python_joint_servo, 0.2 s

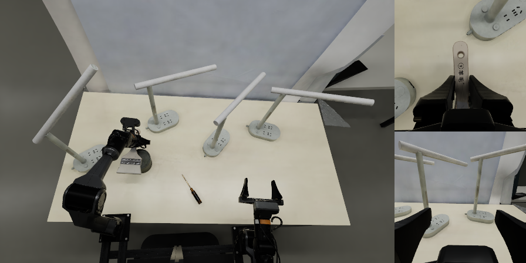R joints -3 7 -1 -1 0 2, 196 -283 252, 100 2 -1, 2 -100 1, 99. L joints -9 97 -62 4 40 -8, 373 259 112, 37 2 -93, 1 -100 -2, 23. Camera 0 9 1066, 43 -4 -90, 8 -99 8
right.servo_j([-0.050, 0.116, -0.016, -0.016, -0.006, 0.037])
right.gripper.move(0.099)
left.servo_j([-0.154, 1.686, -1.086, 0.074, 0.699, -0.142])
left.gripper.move(0.023)

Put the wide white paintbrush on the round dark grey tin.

left.servo_j([-0.200, 1.665, -1.074, 0.110, 0.671, -0.231])
left.gripper.move(0.000)
